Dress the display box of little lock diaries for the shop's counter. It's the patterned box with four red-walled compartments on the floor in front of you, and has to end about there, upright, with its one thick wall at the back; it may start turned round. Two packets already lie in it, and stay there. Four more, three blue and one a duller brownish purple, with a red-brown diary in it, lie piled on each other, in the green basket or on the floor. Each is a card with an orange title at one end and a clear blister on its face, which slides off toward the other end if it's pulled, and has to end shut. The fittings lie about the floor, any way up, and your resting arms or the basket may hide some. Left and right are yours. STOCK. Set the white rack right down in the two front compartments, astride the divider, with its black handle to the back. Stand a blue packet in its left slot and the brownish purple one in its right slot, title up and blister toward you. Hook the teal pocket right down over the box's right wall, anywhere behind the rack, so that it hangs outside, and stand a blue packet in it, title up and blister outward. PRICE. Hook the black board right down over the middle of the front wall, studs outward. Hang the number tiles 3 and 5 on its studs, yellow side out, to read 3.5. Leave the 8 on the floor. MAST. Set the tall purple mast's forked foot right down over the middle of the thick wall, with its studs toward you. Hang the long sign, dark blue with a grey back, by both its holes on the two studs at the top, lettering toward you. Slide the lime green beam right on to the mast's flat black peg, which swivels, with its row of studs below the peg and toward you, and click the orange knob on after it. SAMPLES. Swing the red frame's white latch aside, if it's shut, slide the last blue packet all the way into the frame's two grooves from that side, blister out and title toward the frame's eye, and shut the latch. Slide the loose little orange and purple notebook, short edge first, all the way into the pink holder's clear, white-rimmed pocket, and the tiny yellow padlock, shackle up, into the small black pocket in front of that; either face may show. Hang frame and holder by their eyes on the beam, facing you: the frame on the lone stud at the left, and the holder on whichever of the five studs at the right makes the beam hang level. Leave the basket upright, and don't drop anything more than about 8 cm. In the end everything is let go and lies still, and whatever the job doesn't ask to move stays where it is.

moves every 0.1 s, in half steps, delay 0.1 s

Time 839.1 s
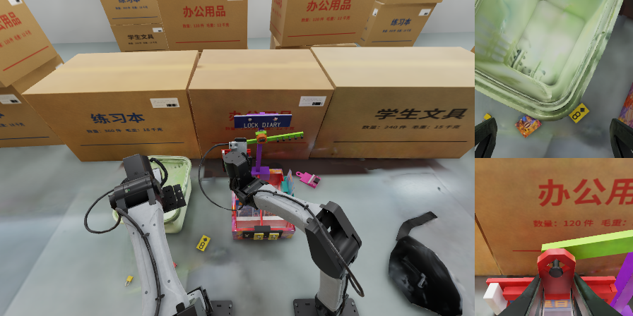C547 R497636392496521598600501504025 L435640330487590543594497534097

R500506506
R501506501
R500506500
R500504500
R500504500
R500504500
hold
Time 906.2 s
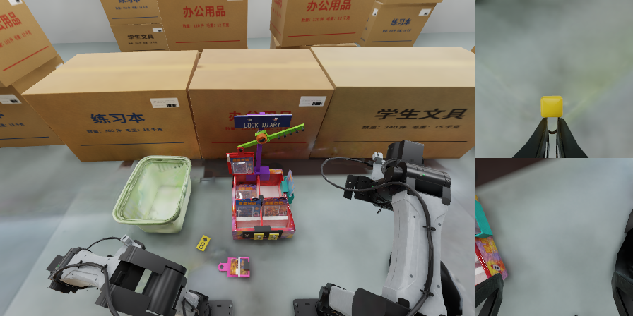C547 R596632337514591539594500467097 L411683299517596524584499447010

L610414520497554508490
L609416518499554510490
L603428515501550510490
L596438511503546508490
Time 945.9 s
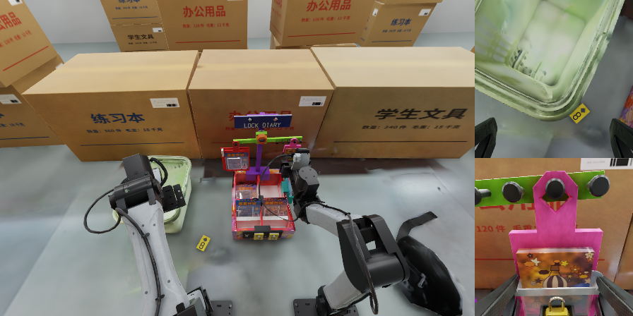C547 R552643393496503600600499504063 L434640330486589543594498535097

R500504500
R501504499
hold
hold
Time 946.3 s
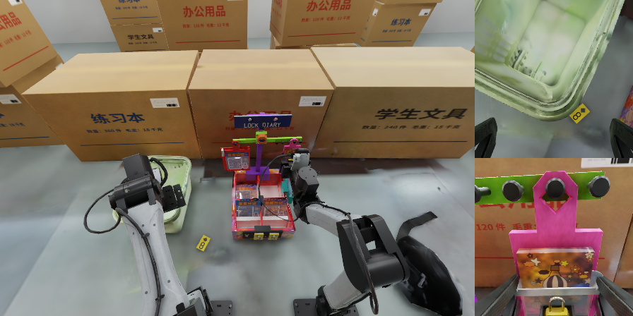C547 R552644393496504600600499504063 L434640330486589543594498535097

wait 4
R501496499
R501496499
R501496499
R501496499
R500496500
R500494500
R503494500503502500521
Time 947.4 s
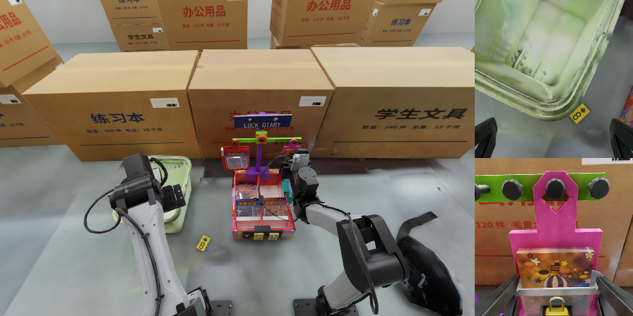C547 R552644393496505600600499504063 L434640330486589543594498535097

R503494500503502500521
R501496482503502500515
R500496463
R499492467
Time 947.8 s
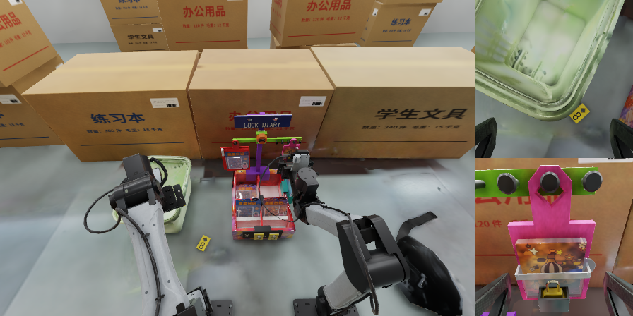C547 R553646390499507600600499502083 L434640330486589543594498535097

R496482467
R496484470504496501500
R494492466
R494488477
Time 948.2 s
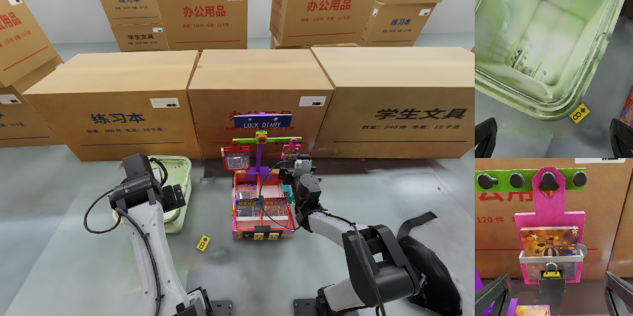C547 R553645385499505600600499501083 L434640330486589543594498535097

R491492483
R491500486
R493504482
R493502482
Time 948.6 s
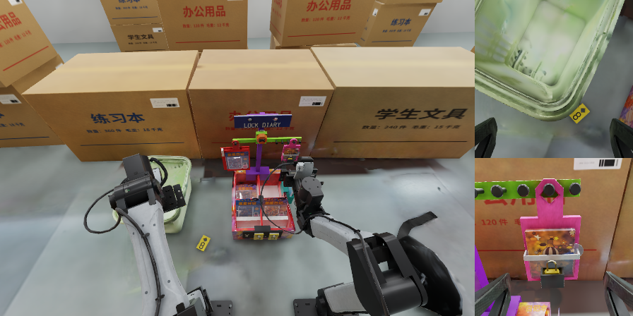C547 R553644382498504600600499502083 L434640330486589543594498535097

R494500486
R493498487
R494502489
R493502490
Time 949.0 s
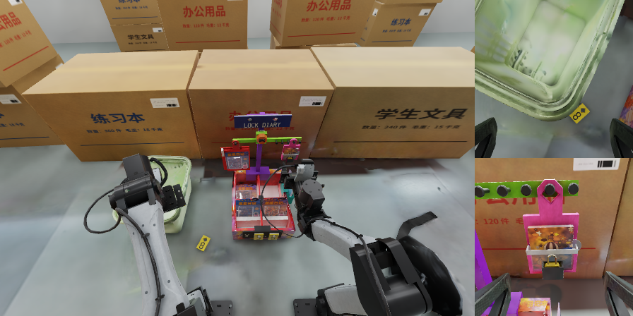C547 R553644380498504600600499502083 L434640330486589543594498535097

R494502494
R494502497
R493502499
R493502499
R493500499
R496500499
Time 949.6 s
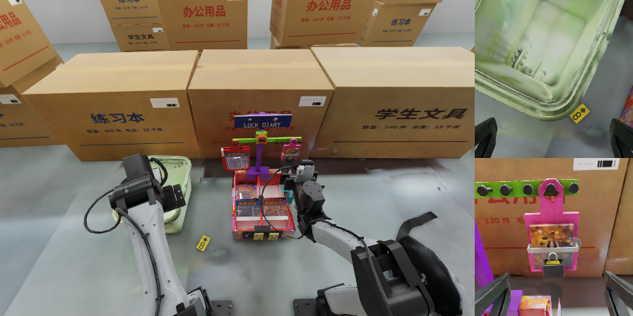C547 R553644379498504600600499502083 L434640330486589543594498535097

hold
hold
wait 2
R496500470492490497500
R493500439483482494500
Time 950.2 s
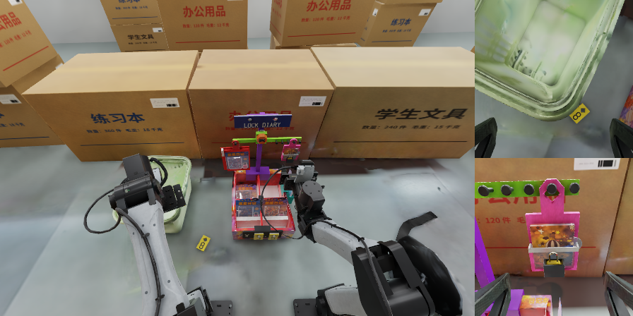C547 R552644378497506600600499503083 L434640330486589543594498535097

R494500435482482496500
R489508432475478494506
R484536431466476492506
R487550434462476490500
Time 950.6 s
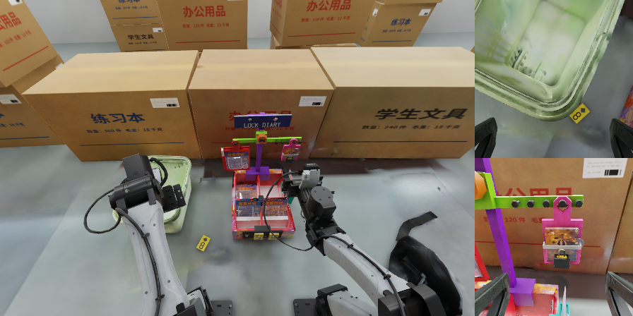C547 R550639366486510599599499514088 L434640330486589543594498535097

R490544425462476490500
R493540422460474492500
R491532426466476492500
R493502422473476493507
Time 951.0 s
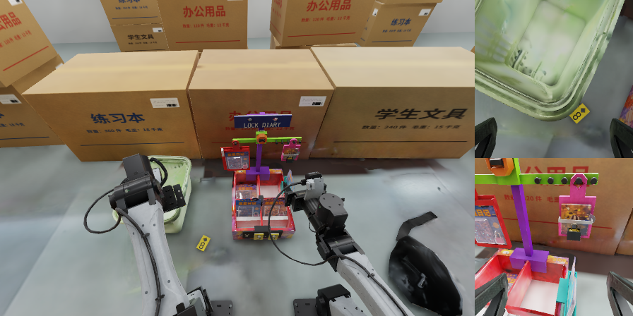C547 R550641354476524594597500525088 L434640330486589543594498535097

R493474417482476493507
R496466425487478493506
R496476442489482494500
R494498460486486494500
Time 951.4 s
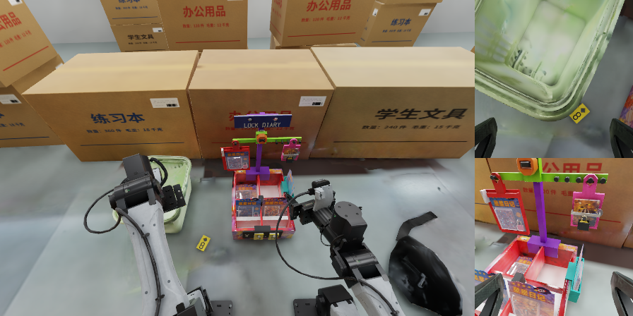C547 R549634342467526591594499535097 L434640330486589543594498535097

R496508473484488493500
R499500476490490493500
R500486480497492494500
R499478482500494497500
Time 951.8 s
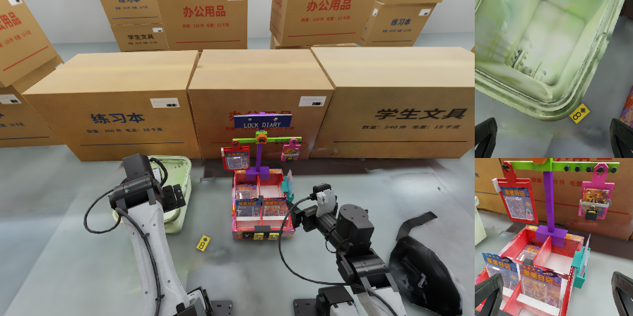C547 R549636338463534587592501539097 L434640330486589543594498535097

R499476482501494496500
R501474487503496497500
R501476493503496497500
R503480497
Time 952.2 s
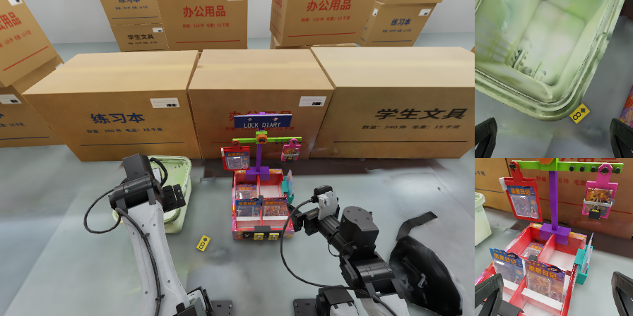C547 R549635335462534586591501541097 L434640330486589543594498535097

R503482500
R501482501
R501482501506498497500
R503480503506500497500
